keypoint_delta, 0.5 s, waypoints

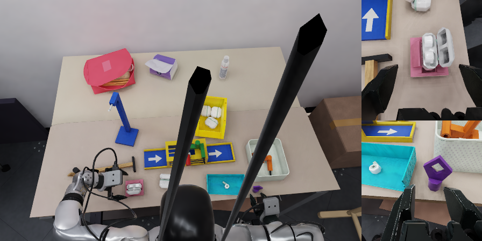R 291 970 230, -16 47 87, 99 2 17, 35. L -200 955 262, 71 70 8, 7 4 -100, 79. Camera 1004, 0 87 49, 100 -1 0

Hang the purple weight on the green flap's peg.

R503505498503507498513506496 L496504499501498495495503504
